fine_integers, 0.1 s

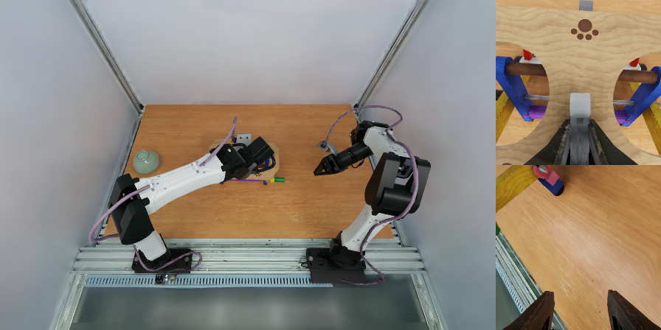R 289 -265 130, -9 67 -74, 44 -64 -63, 39. L 299 22 196, 62 0 -78, 2 -100 2, 12. Camera -107 4 858, 51 0 -86, 0 -100 0
28930,-26454,12979,-23347,-5859,-1011,3877,29934,2188,19626,29554,391,10359,1167

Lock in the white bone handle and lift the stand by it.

28944,-26457,13002,-23347,-5878,-1023,3818,29942,2342,19396,29751,423,10269,0
